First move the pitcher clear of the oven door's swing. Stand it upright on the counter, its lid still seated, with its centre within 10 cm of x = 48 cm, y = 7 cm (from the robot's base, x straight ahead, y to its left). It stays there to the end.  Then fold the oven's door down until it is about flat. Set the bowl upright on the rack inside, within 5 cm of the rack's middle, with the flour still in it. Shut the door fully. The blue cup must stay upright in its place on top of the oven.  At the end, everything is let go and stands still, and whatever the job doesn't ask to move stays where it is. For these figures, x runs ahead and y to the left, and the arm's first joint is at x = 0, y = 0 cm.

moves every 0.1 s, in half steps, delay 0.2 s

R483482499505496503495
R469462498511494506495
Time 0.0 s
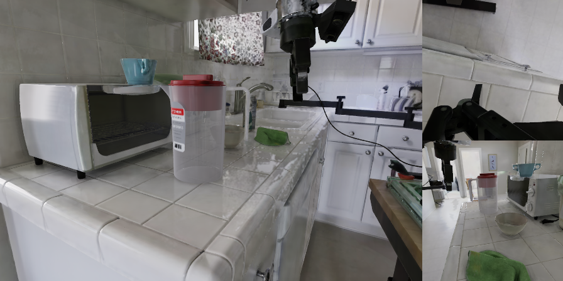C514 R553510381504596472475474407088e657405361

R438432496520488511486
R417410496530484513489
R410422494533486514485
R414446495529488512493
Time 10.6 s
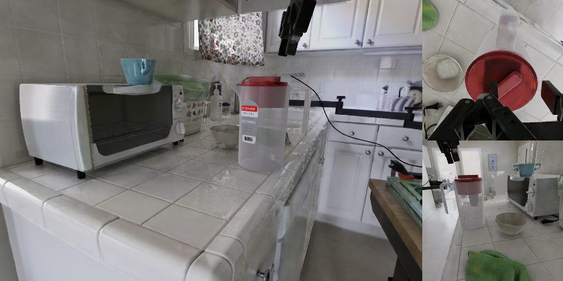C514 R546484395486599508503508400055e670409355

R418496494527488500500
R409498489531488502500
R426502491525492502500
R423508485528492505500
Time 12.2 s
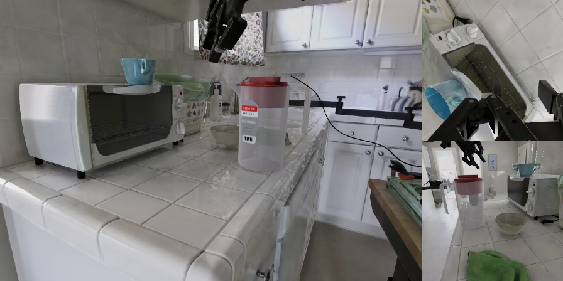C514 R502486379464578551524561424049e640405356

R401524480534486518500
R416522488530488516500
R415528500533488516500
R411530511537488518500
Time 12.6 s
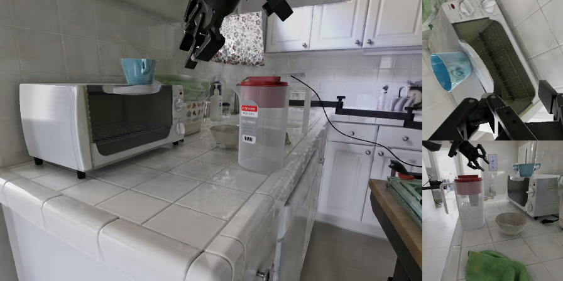C514 R491488374456568559525572436049e631406357

R427522511530492516500
R426528519531490518500
R423528527533488519500
R433524527530488519500
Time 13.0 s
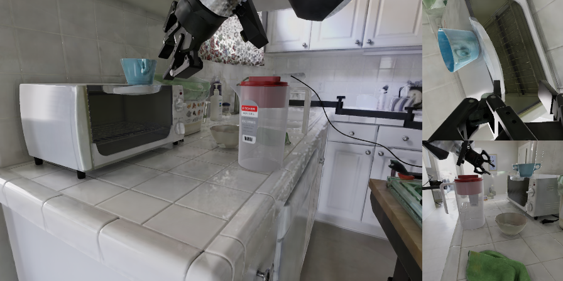C514 R479493376446554565525584452049e619409360

R436528530529488518500
R441524530526490517500
R447520528526490517500
R453516522522492516500
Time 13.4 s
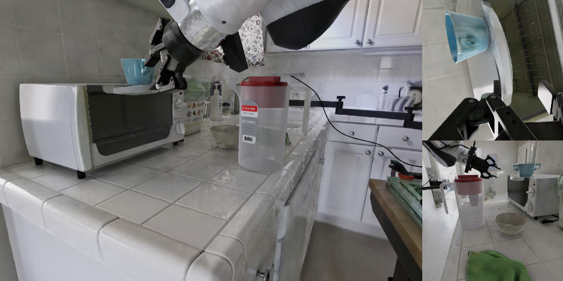C514 R471498381439541568523591466049e610413363

R459512514517492514500
R465508509515494514500
R470504505512494514500
R473502502512494514500
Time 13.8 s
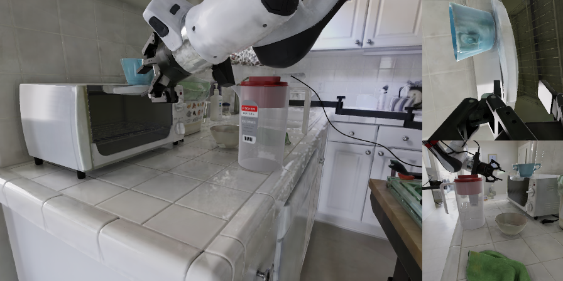C514 R466501386435532569521595476049e605416365

R474502504512494514500
R476502503511494512500
R476504503511494512500
R479502500508496512500
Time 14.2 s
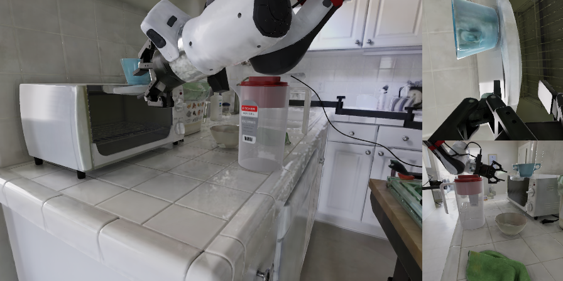C514 R463502388433528569520596481049e602417366

R483500496505496512500
R486498493505498512500
R489496491504498510500
R489496491504498510500
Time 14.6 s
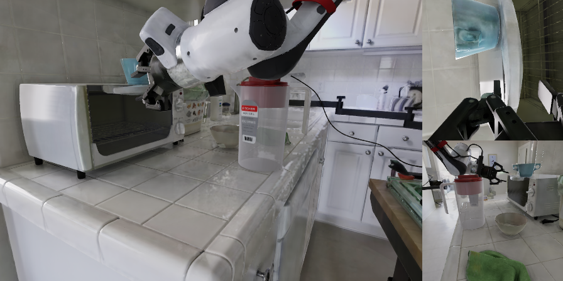C514 R461503389432525569519597484049e600419367

R489496491504496510500
R491498492502498509500
R496500495
hold
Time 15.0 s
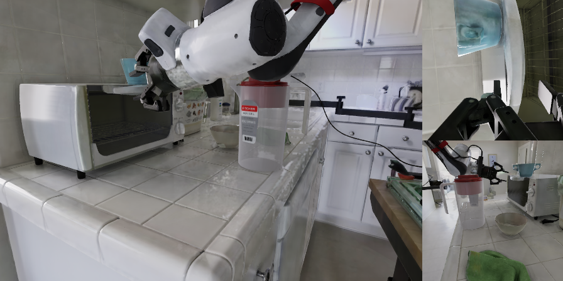C514 R460503388431522568517597485049e600419366

hold
hold
hold
hold
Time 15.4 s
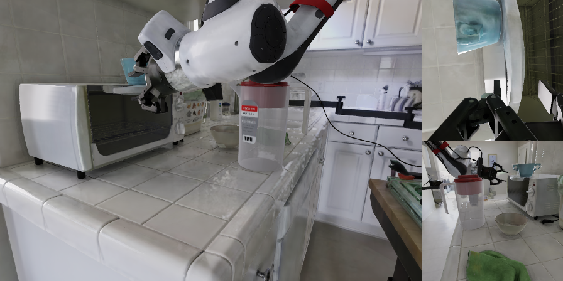C514 R460503388430521568515598485049e599419366

hold
R486502515
R472506529
R462508536
R459516535
R466518525499498496495
R473516515496496495495
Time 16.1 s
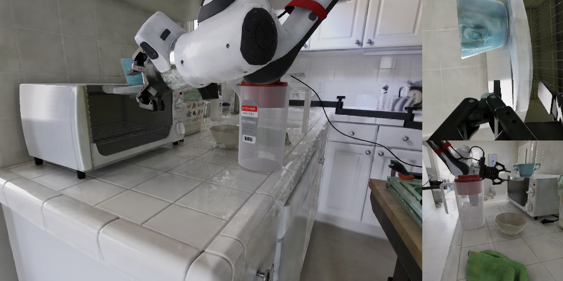C514 R457502391430519569513598486049e597421367

R481514506496496495461
R487510503498496494464
R492508499498496494468
R494506500498496494479
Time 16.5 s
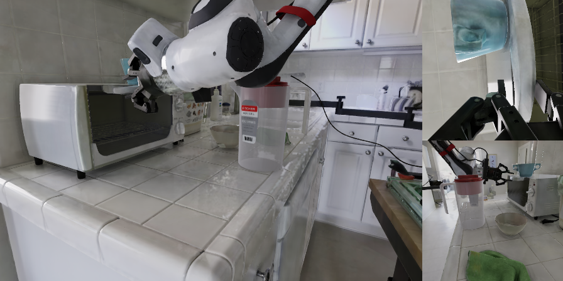C514 R454503394431519570513598486035e595423368

R508502493499496496488
R519502486499496496488
R541506475499496496488
R562512465499496496490
R574514457498496494490
R581518453496496495490
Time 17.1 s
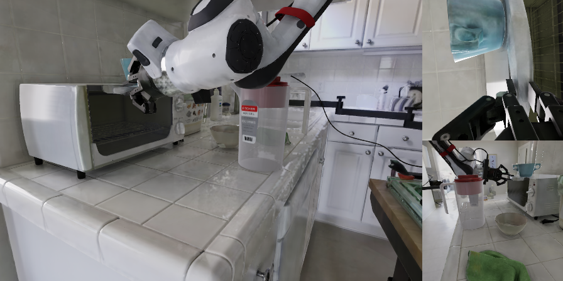C514 R455504394431519570513598487021e595423368

R574520457496496495490
R565518462496496495490
R555518468496498493490
R547518472496498493490
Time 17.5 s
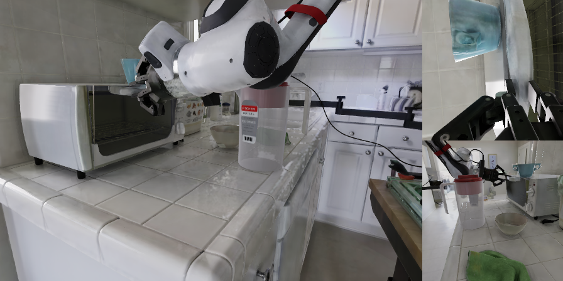C514 R460505391430518569512598487022e597421366

R546518473496498493530
R547518472495498494530
R560530469492498491529
R569534472491500489520
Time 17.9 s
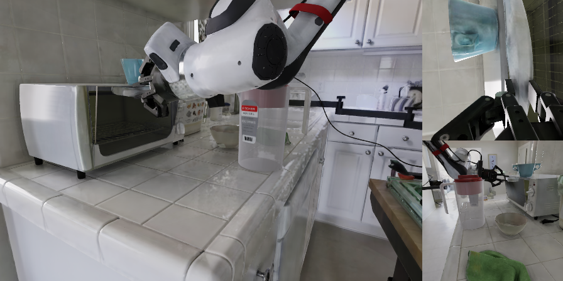C514 R462506390430518569513598487027e598420366

R578544474488500486510
R585556473483502483500
R584570472481502482500
R578576474480502480500
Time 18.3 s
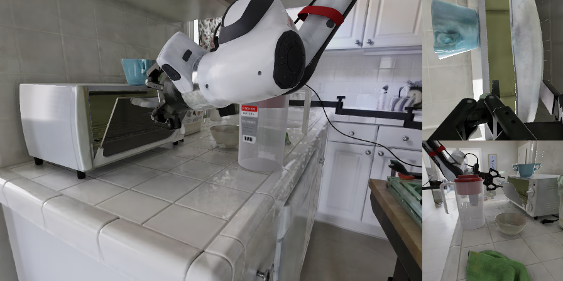C514 R468512385430522567517597485052e600419365

R565564480483502483500
R556568485483502483500
R551574485483504483500
R543570489484504485500
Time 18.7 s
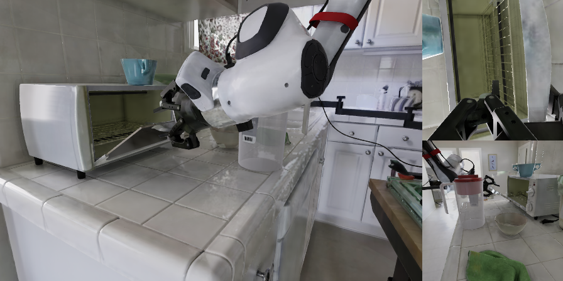C514 R476523382432532565524595478052e600418364

R537574491484504485500
R535576491483504486500
R530568492483504486500
R527560495485504486500
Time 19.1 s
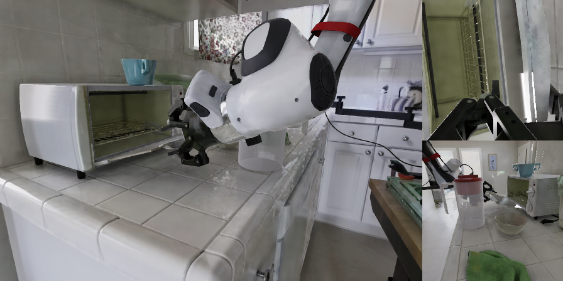C514 R480534380434540563529592473052e598420365

R531530487488502489500
R538504477491502492500
R557472459492504494500
R575450440492502494500
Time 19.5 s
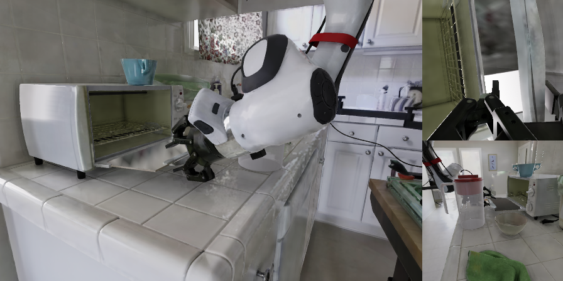C514 R483542379436545562533589470052e596422365

R568412447487502488500
R556382464483500480500
R542386485482498479500
R534400500483498480500
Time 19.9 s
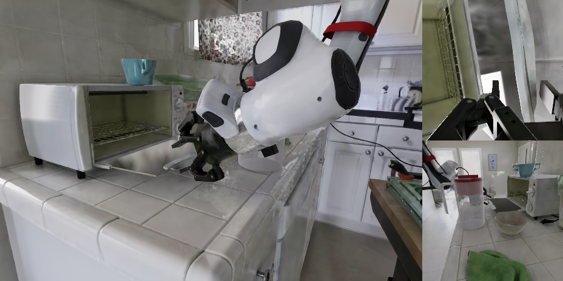C514 R487540373437548561534588466052e599419364

R532440504488498484500
R532474504494498487500
R530496498495496488500
R527506495495496491500
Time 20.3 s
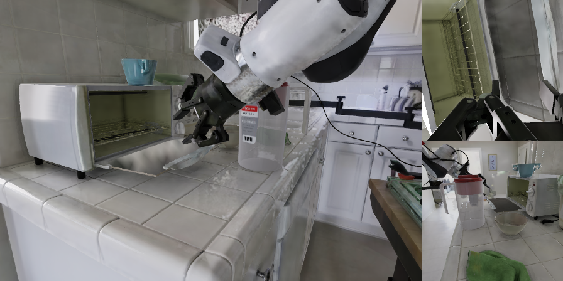C514 R489523371441557558539582459052e612412362

R523504496495496491500
R521500497496498493500
R518496500498498494500
R513492499
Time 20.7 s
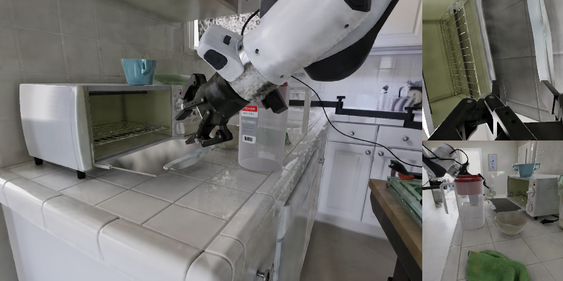C514 R491524371442559557541581459052e614411362

R509494498
R503496497
R500500497
R499504498
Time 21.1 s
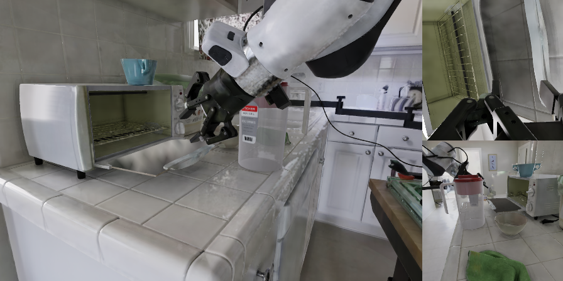C514 R492523371443560556543580458052e616410361

R497504500
R497504500
R497502500
R497502500
R497502500
R497502500
R497502500
R489478509495498494500
R483454517491494489500
R469412532484488482494
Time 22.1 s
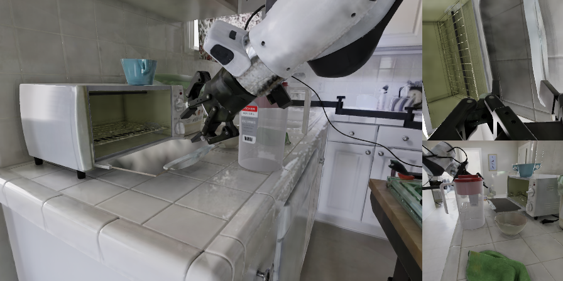C514 R493523371443561556544580458052e617410361

R461380544479484479494
R468394539484486485500
R477398547485484486500
R490432535491486489500
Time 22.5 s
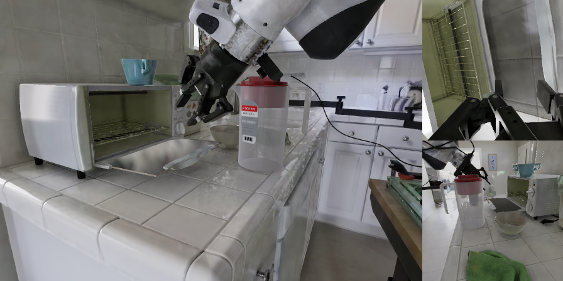C514 R490514375448571548553570453046e621409362

R493432543488484484500
R494446539489486488500
R502450554489484488500
R511458567492484488500
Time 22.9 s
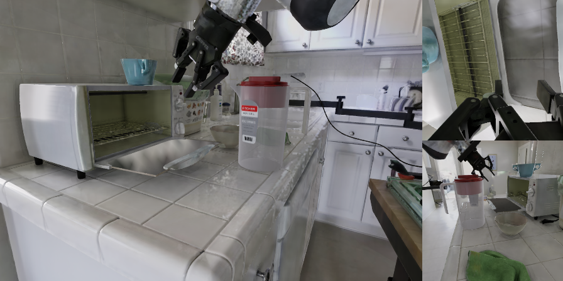C514 R488502381451578540561563452046e626407362

R521464579491484487500
R517472562495488491500
R523482563496488493500
R530492564496488493500
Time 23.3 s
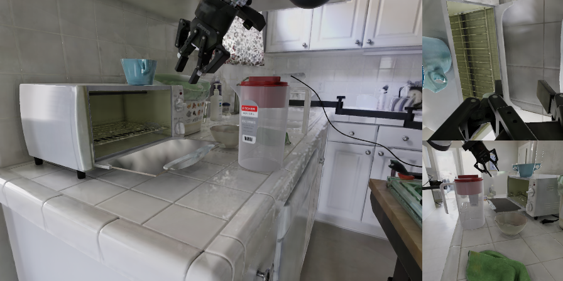C514 R489496391455583532568555453046e629406363

R539498575494488490500
R534500560496490493500
R541500562498490491500
R545502561496488490500
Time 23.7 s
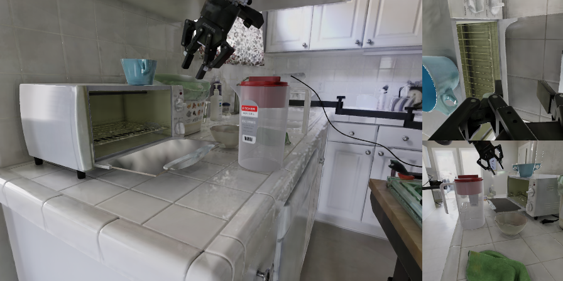C514 R492495402457586527573551455046e631406364

R552502572495488488500
R546502556496492490500
R546502558496490490500
R548504559495490488500
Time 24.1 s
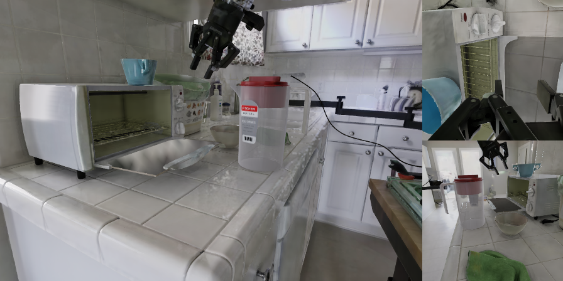C514 R497494413458588524576548457046e632406365

R552504569494488487500
R542502554495490488500
R541502557495490488500
R541506557494488487500
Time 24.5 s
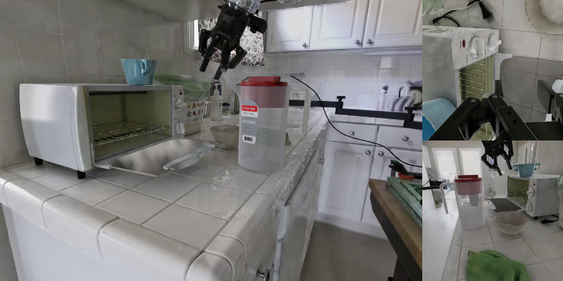C514 R503495423461590521580544460046e633406366

R546508566494488487500
R536506554494490490500
R539522545495490491495
R544540536495490491495
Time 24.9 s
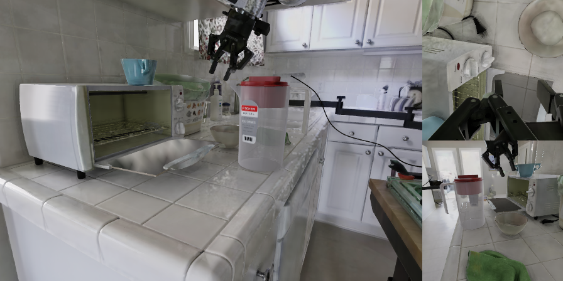C514 R510496433464592517584540463046e634406368

R554556535494488490500
R545550524495490491500
R547560512496492493500
R548566498496494495500
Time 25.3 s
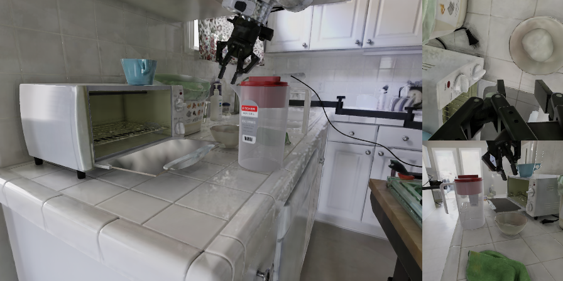C514 R516500440466593514586537465041e634406369

R555578490497494497500
R543562492
R546564492
R543558489501496502500
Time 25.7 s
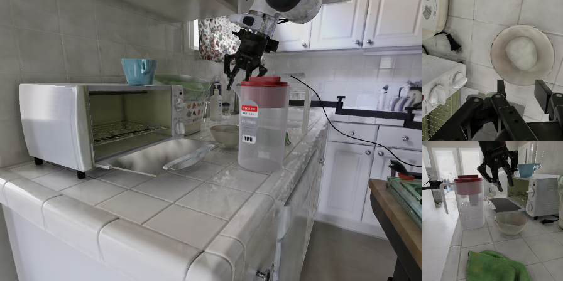C514 R523509440469594511588533467041e634406370

R543556489
R540552489501494502500
R533540490
R529532491
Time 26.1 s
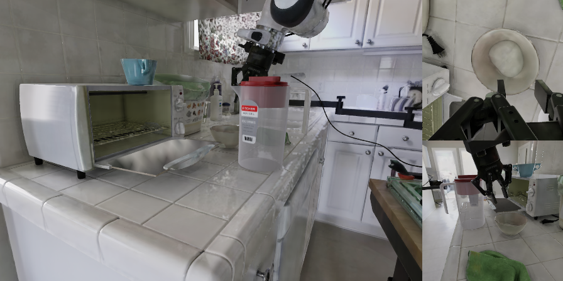C514 R529518440469594511589533468041e634406370

R522524492
R519520491
R516516491
R515516493
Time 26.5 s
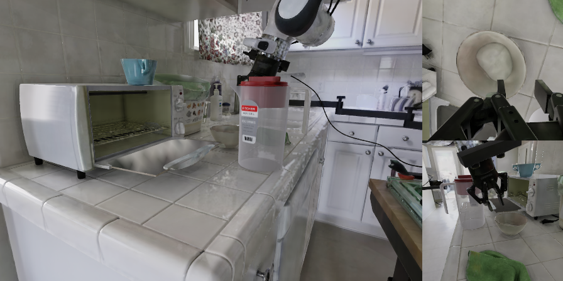C514 R533523439469595511589533469041e634406370

R515514493
R515514493
R510512494
R508508493
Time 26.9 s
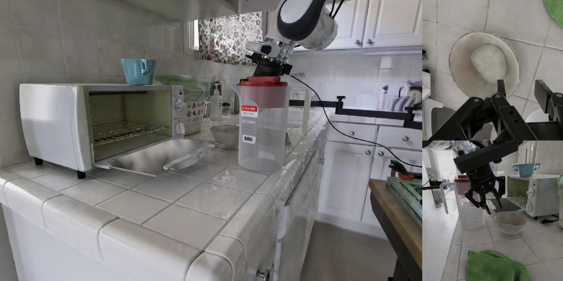C514 R535526438469594511589533469041e634406370

R503504495
R502500496
R502500496
R500500494
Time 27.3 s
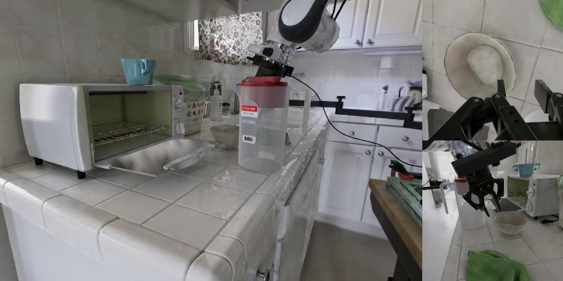C514 R536527438469594511589533469041e634406370

R500500494
R500498494
R500498494
R500496497
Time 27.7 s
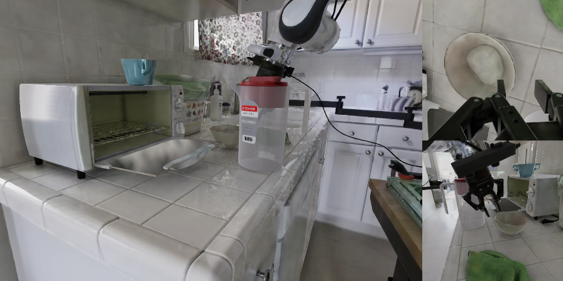C514 R536527438468594511589533470041e635406370

hold
hold
hold
hold
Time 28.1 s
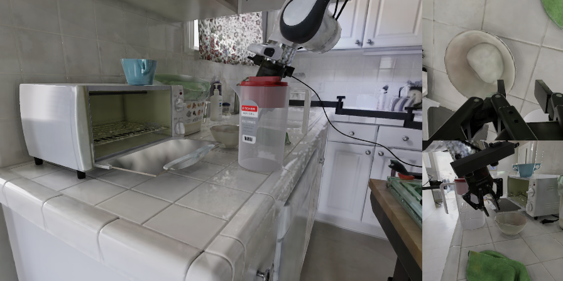C514 R536527437468594511589534470041e635406370

hold
R490530504500498500494
R481558506500498500494
R475574511
R471588515
R466592519
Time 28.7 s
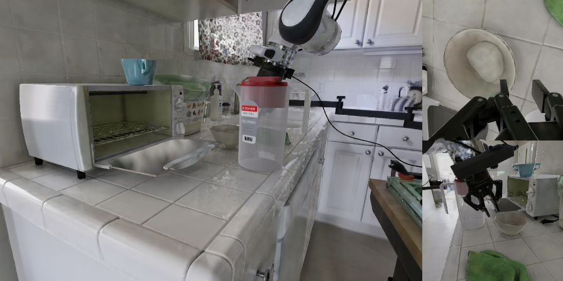C514 R536529437467594510589535470035e633406371

R467568520500500497466
R468544518500500497466
R471522515502500499469
R474508510500500500480
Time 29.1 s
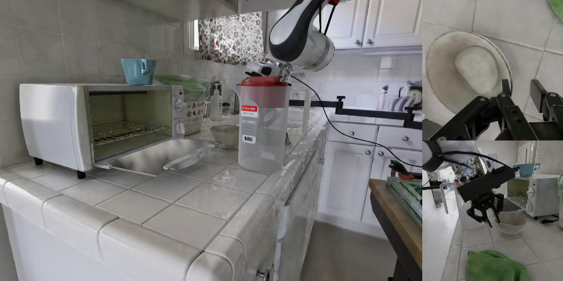C514 R535540438468594510589534470026e625408374

R478502506500500500490
R481502503500500500495
R486476502
R487448503
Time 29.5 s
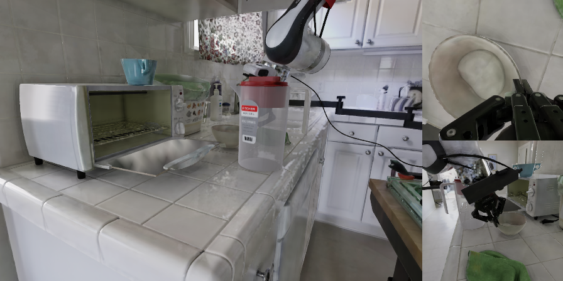C514 R533540439467594511589534470005e622409375

R484402500
R489362496
R489336488496504498496
R490324482496508498496
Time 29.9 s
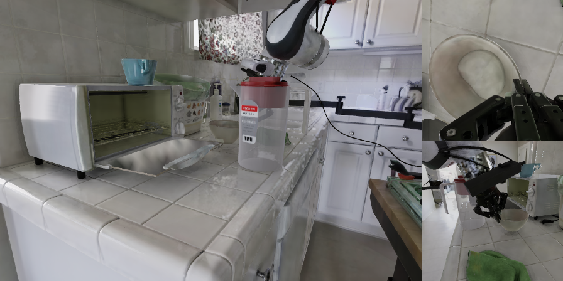C514 R531534440467594512589535472004e626408374

R489328478497510497496
R486336475498512494496
R474358451500514494496
R461376433500518494496
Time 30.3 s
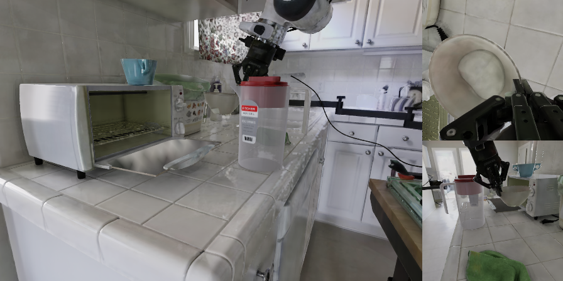C514 R527510437465593511588537471004e638405368

R459418422502518496496
R459452419503518495496
R464478422503518495496
R478490447502516493496
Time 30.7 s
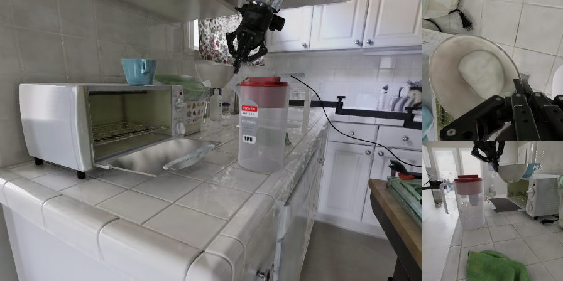C514 R519492426464592512586538466004e645405364

R478494450503516495496
R475496450505516496496
R467496438505518496496
R472496450505514496496
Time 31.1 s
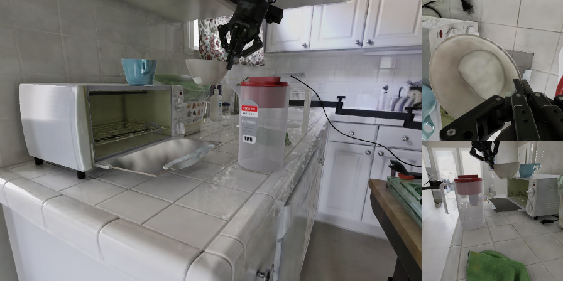C514 R514490414464592513584538462004e645405362

R468498448506514498496
R463500448504516499496
R456500440506518500496
R459502453506516500496
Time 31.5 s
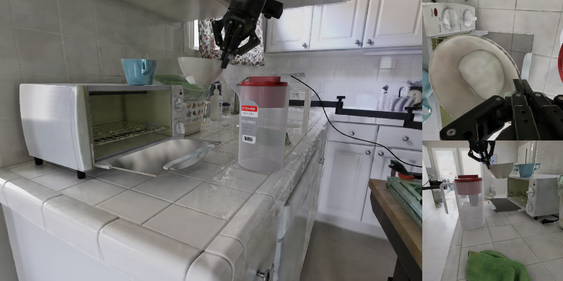C514 R510490403465592515583538459004e644405360

R455510454506516500496
R449518454507518502496
R443524446508522503496
R449522460505518503496
